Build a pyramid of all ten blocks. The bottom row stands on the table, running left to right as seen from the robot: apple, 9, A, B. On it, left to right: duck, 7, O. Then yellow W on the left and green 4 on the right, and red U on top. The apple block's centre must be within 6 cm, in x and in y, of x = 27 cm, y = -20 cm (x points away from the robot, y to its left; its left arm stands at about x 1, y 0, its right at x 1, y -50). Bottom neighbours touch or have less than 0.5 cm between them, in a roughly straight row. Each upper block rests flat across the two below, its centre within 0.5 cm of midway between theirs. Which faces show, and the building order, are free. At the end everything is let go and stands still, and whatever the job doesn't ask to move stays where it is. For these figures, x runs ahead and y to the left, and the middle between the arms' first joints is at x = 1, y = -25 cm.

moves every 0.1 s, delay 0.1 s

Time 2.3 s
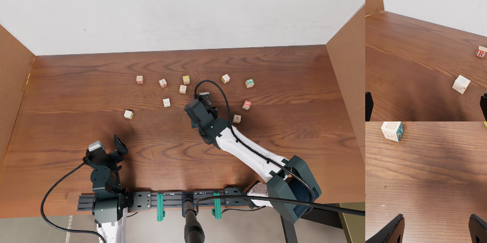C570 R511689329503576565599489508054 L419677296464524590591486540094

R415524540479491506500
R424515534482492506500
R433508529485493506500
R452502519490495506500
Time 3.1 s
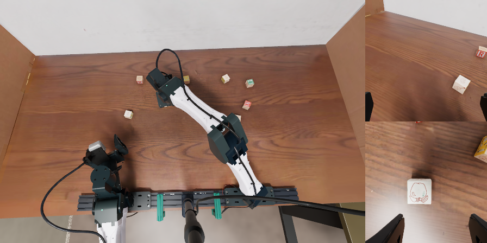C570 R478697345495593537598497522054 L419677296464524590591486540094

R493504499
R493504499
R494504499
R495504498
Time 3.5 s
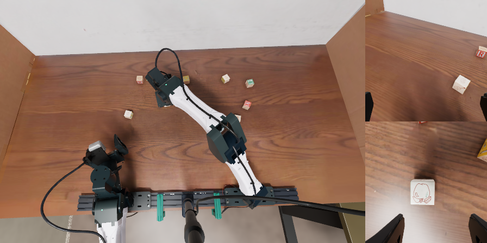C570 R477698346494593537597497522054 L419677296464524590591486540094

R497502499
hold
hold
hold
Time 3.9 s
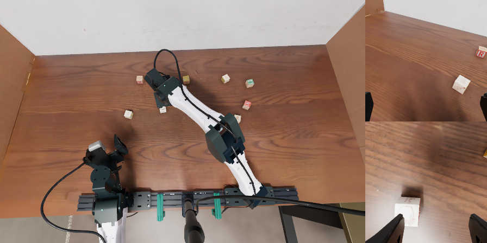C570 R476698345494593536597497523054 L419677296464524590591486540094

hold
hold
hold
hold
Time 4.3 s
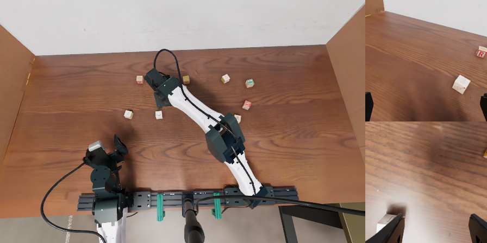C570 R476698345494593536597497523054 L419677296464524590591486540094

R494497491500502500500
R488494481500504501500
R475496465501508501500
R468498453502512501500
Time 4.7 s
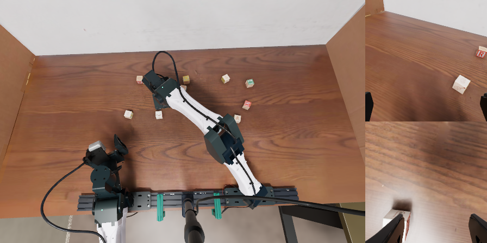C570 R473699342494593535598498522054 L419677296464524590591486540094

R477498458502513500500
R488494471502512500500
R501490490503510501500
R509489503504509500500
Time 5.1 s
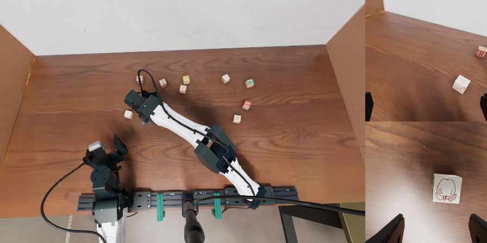C570 R462701326496594534599498517054 L419677296464524590591486540094

R510489505504506500500
R509489504503504500500
R509489504503503500500
R509489504503503500500
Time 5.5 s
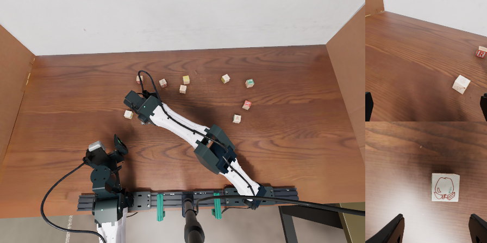C570 R462701326497594535599498513054 L419677296464524590591486540094

R508489504503502500500
R505488504503502501500
R502490503
R501495502
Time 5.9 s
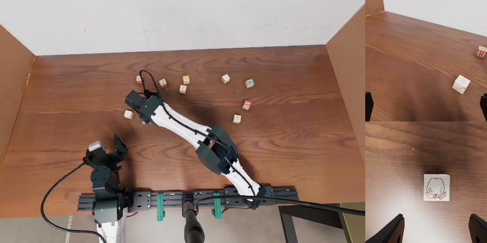C570 R464699327498593536599498511054 L419677296464524590591486540094

hold
R500502500
hold
hold
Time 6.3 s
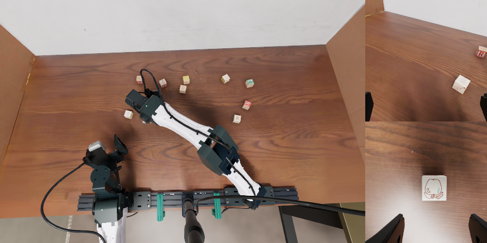C570 R464698327498593537599498510054 L419677296464524590591486540094

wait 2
R500512506
R501523511
R503531512
R504539510497500497500
R503543506496499495500
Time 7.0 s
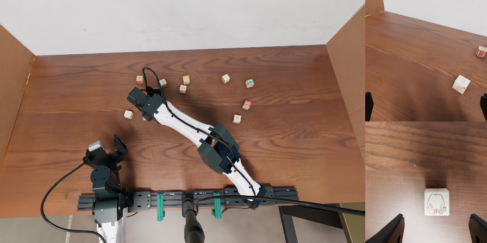C570 R464699332495591541600502508054 L419677296464524590591486540094

R503546503495498494500
R502541501495498495500
R502535500496498496500
R502529499496497496500
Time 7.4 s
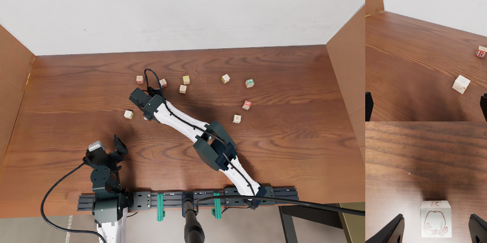C570 R464706334496591540600501507054 L419677296464524590591486540094

R502526497496497496500
R502525496496497496500
R502525496496498496500
R503525495495498495500
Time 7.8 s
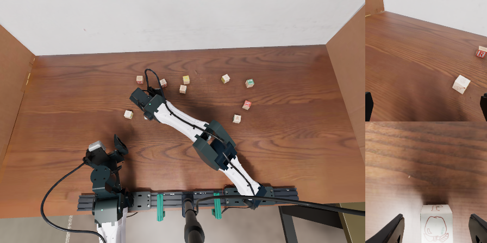C570 R464706335496591541600502507054 L419677296464524590591486540094

R502524496495498496500
R502519496496498497500
R500508497498498499500
hold
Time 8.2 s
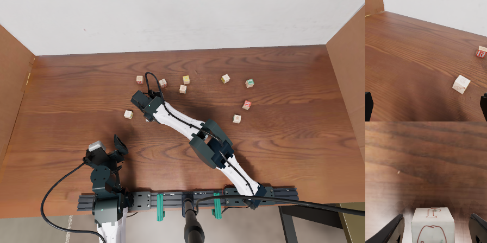C570 R465713334499593538600498508054 L419677296464524590591486540094

hold
hold
R500499500500500500466 L500500500500500500460
R500499500500500500466 L500500500500500500460
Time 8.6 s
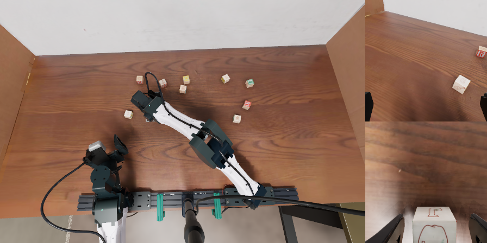C570 R465713334498593537600498509046 L419677296464524590591486540084

R500499500500500500483 L500500500500500500481
R500499500500500500491
R500499500500500500491
R500499500500500500491
R498494502 L502500506496503500500
R496489504 L504500512491506501500
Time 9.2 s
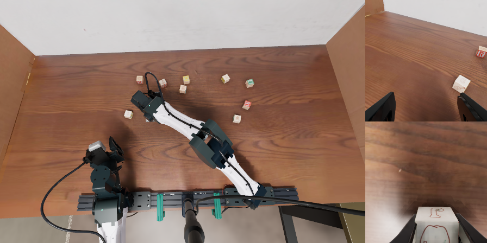C570 R465713333499593537600498509030 L419677296464524590591486540055

R494477506 L510500527481514502500
R493469508 L515491538475521503500
R498465504502495501490 L520495551469529504500
R502464501502490502490 L524504558466534504500
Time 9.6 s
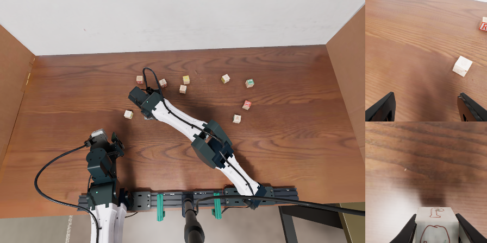C570 R464706334499593536599497510030 L420683304474550583594495533055

R513473491501476501490 L525521561465536504500
R520474485502465502490 L524531562465537503500
R525476480503454502490 L521524555472533503500
R527481476502446501490 L520513551479530502500
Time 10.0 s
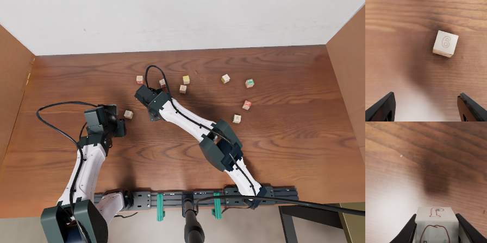C570 R470703331492594534595497531030 L426697321498586551600501503055

R528490472501441500490 L515498539489523502500
R526496471501437501490 L511492531495517501500
R524498470502436502490 L508490519499511501500
R523498470502435504490 L506491515502508500500
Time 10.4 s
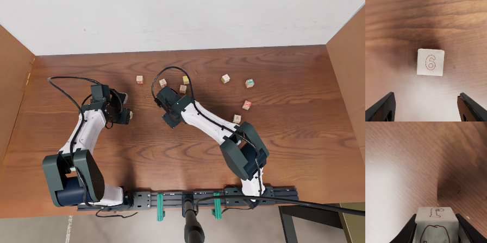C570 R484703324479595523566497575030 L429701330506595532598499483055

R517494473503441505490 L506492510503506500500
R513491477504448506490 L505493509503504500500
R506489481503461506490 L505493509503504499500
R502488486503471506490 L505493509502503499500
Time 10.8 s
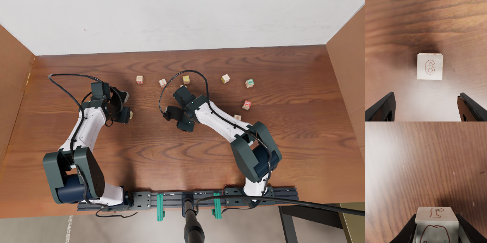C570 R494705317470595506519499598030 L429700331507595532598500480055

R498488491503482505490 L504494507502503499500
R497489494502489504490 L503497504
R497489495502494504490
R497489496501497504490
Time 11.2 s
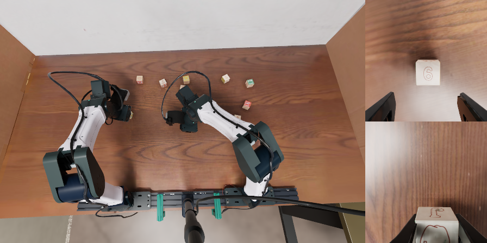C570 R495705315468595501500499600030 L430699333508594533597500477055

R497489497501498504490
R497489497501499504490
R498491498501499503490
R499495498
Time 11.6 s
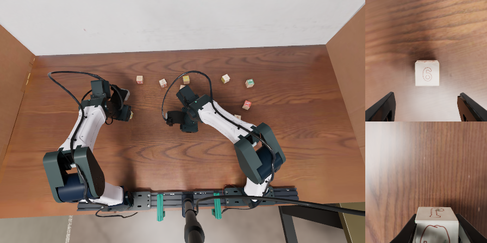C570 R494703315466594501498498600030 L431699333509594533597499477055

hold
hold
hold
hold
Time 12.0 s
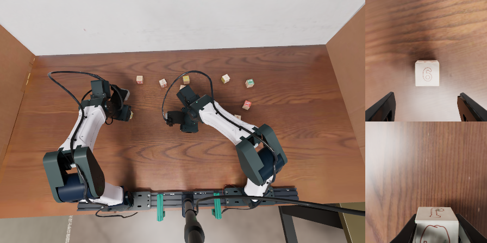C570 R494703314464593501498498600030 L431699333509594533597499477055

hold
R499508500 L501510504
R499517499500500501490 L502520508
R497522499 L503527508500499500500
R496525499 L503531504
R495525500 L503530499497498500500
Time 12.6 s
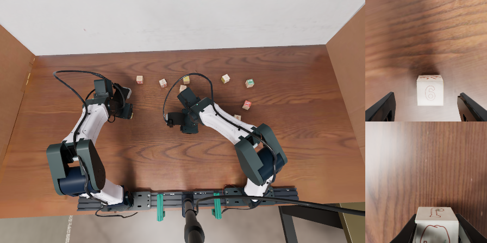C570 R494705314463593503498496600030 L431703338509592537597501475055

R495527499497500499490 L502531494495497500500
R496527497496500498490 L501527492495497500500
R496524498496501498490 L500523491495497500500
R496520498496501498490 L499518490496497500500
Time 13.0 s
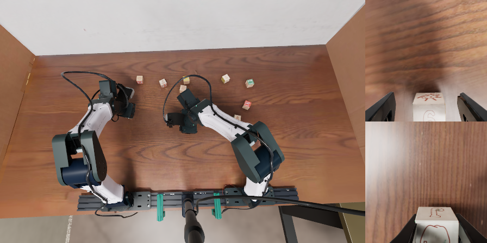C570 R493709316462592504498495600030 L432709341509592537597501475055

R497517497496501498490 L498514489496497501500
R497515497497501499490 L498512488496497501500
R497513498497501499490 L498511488496497501500
R498513497497501499490 L498511488496497501500
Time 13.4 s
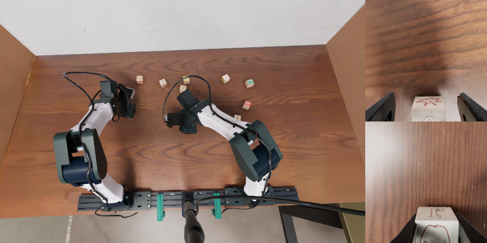C570 R493710316462592504498495600030 L432710341509592537597500475055

R498513497497501498490 L498511488496497501500
R498511497497501498490 L498509491497498500500
R498507498 L498505495
R498503500 L499502498
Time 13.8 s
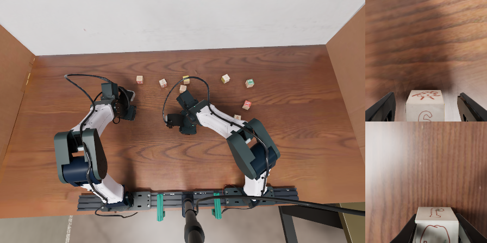C570 R493713315463593502499498600030 L432712338508594534597500477055

R498503500 L499501499
R498503500
R499503500
R500502500
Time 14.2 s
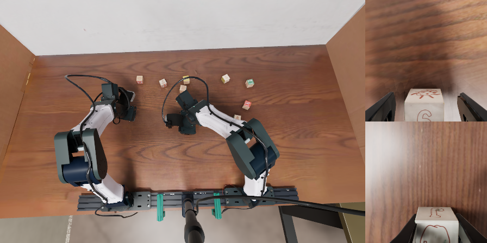C570 R492713315463593502499498600030 L432713338508594534597500477055

R501503499
R502503499
R502503499
R502502499
R502502499
R502502499500499500537 L500500500500500500465
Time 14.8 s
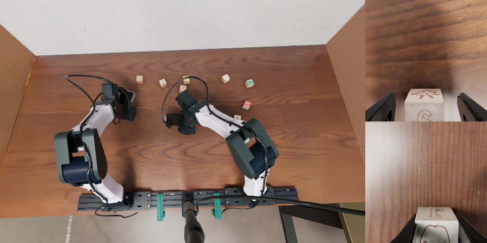C570 R492713315463593502499498600030 L432713338508594534597500477055

R502502499500499500537 L500500500500500500465
R502501499500500500522 L500500500500500500484
R500494501 L500500500500500500490
R501495501 L500500500500500500490
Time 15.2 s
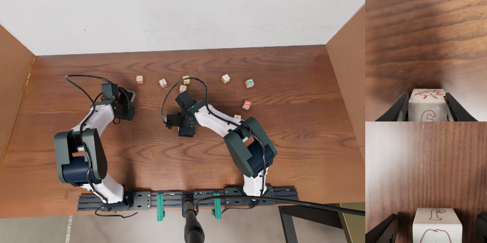C570 R492715315464593500499499600065 L432713338508594534597500477031

R501495501 L500500500500500500490
R497489506 L500495502
R493484510 L500490505
R491471513 L500477506
R488461516503500502500 L499465509
R497454513503506502500 L507452511505504501490
R506450511504511502500 L515443511507509501490
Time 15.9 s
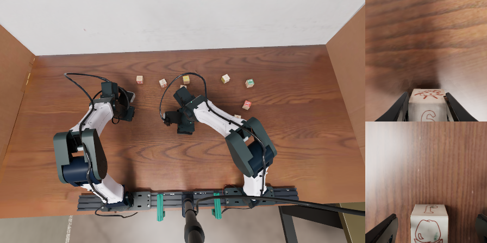C570 R491709316465594499499501600065 L433711335509596527597497477031

R526458510504525502500 L535451503509520500490
R539463514507536503500 L552462499510531500490
R559475513505549502500 L569474487508541499490
R569486510502556501500 L577482478505547499490
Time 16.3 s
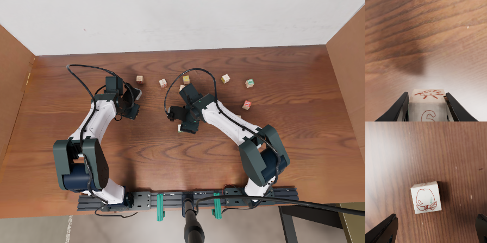C570 R498701317465593508521499598065 L443702334513595528591499459031

R573489509501560500500 L581487472505550498490
R573489509501561500500 L581490470504551498490
R574488510503562500500 L580491468504552498490
R575489510503562500500 L580492470504552497490
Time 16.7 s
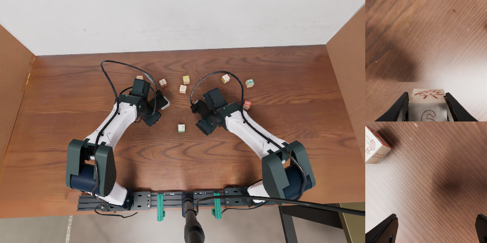C570 R520701318477594524571499571065 L469701325525595517560499420031

R576490510504563500500 L571492478504545496490
R576490509504562500500 L562491485504539496490
R567490508505555499500 L543489491504528496490
R558489507505548499500 L532488496504521496490
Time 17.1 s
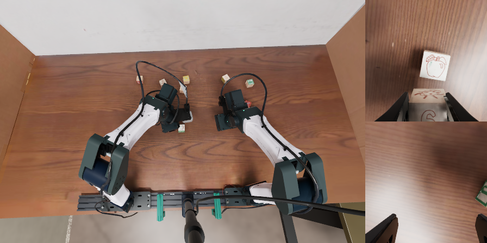C570 R542701320496595532599499517065 L490702316531595504519498402031

R541489505505535499500 L519488500503512496490
R531489503505526499500 L514489503503508496490
R519489502504516499500 L510490503502505497490
R513489501504510499500 L510490503502504497490
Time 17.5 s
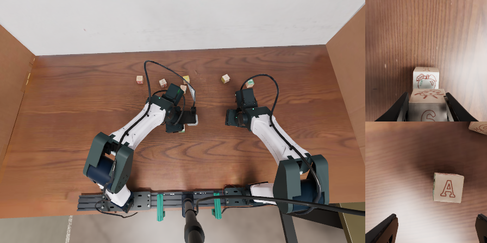C570 R553701322507594533599498484065 L494702315532595502508499400031

R509489501503506498500 L510490504502504497490
R509489501503505498500 L510489503502504497490
R509489502503504498500 L508491502501503497490
R508489502504504498500 L505495501
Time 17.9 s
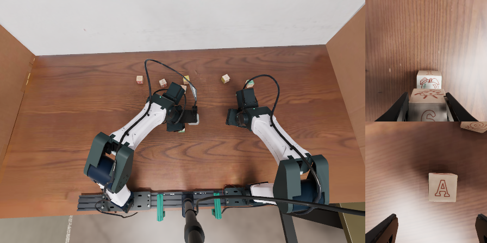C570 R554701322509594532598498479065 L496700315533594502506500400031

R507490503504503499500 L502498500
R504493502502502499500
R502497501
hold
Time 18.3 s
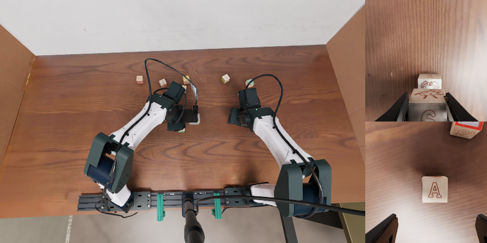C570 R555699322511593534597498476065 L497699315535594502505500400031

R500498502
R499498503
R499498502
R499498502
R499498502
R499499502
hold
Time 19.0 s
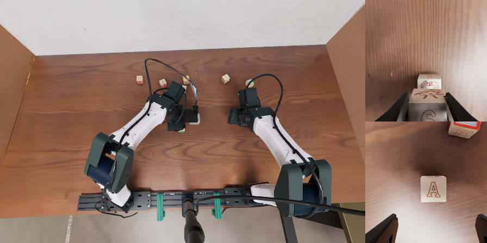C570 R555698322511593534597497476065 L497699315535594502505500400031

hold
hold
R501510504501499500488 L511500501
R502521508501499500488 L522501503
R503531508499499500494 L528505504
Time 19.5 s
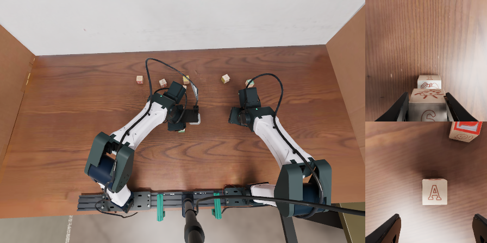C570 R555698325511592538597499476057 L498700316535594501504500400031

R504541500495499500500 L526508505
R504540496494499500500 L516515505500496500490
R503535496494498500500 L508520506501496500490
R502529494495498500500 L500523502500496501490
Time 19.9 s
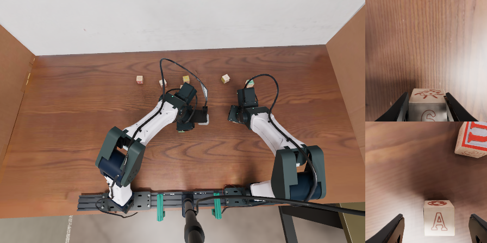C570 R556705329511591539597499475054 L507703317536593501502500400031

R501526493495498500500 L494528496499497502490
R500520492496498500500 L491528491497497503490
R500518491496498500500 L490525491497497504490
R500515490496498500500 L492518493498498503490
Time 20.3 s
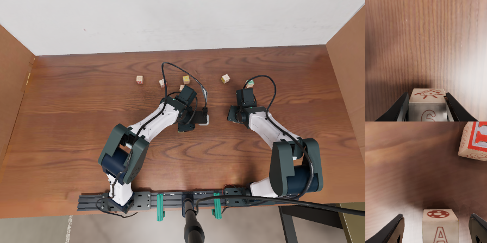C570 R556709330511592539597499475054 L507709317537593502503501400031

R500515490496498500500 L492514494499498503490
R500515489495498500500 L493512494499498503490
R500515489495498500500 L493510495499498503490
R500512491496498500500 L494509495499498502490
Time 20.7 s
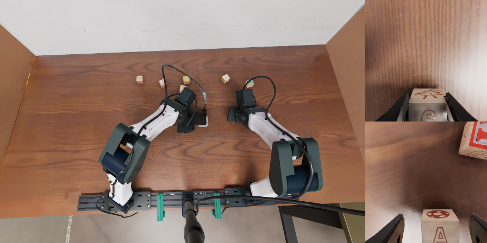C570 R556710329511592538597498475054 L507711317536593502504501400031

R500507495 L494509496499498502490
R500503499 L494508495499498503490
L495505497499498502490
L497503498
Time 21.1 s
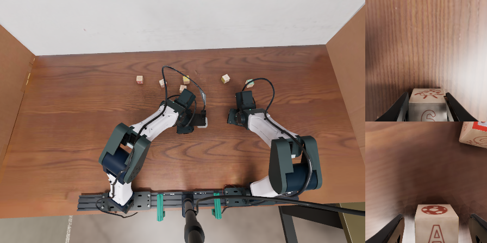C570 R557713328512593535597497477054 L506712316535594502504500400031

L498502499
hold
hold
R500500500500501500466 L499500500500500500536
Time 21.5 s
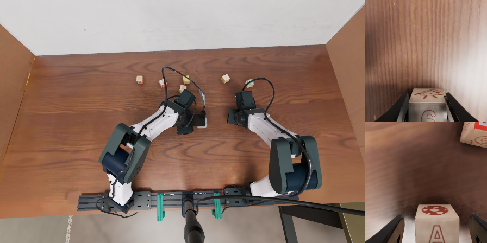C570 R557713328511593535597497477054 L505713316535594502506500400031

R500500500500501500466 L499500499500500500536
R500500500500501500483 L500499500500500500520
R500499500500500500490 L501498501
R499499500500500501490 L502497502
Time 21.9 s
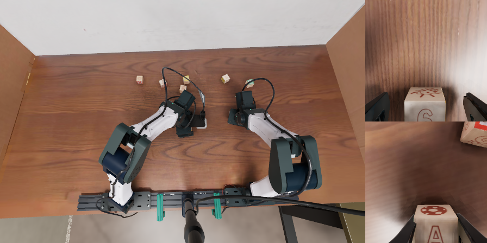C570 R557713328511593535597497477030 L505714315534594501506499400065

R499500500500500501490 L502497502
R499495503 L504492507
R499490505 L507487512
R499477507 L510474515
R499465509 L511466515
R494454512505495500490 L499459510502497498500
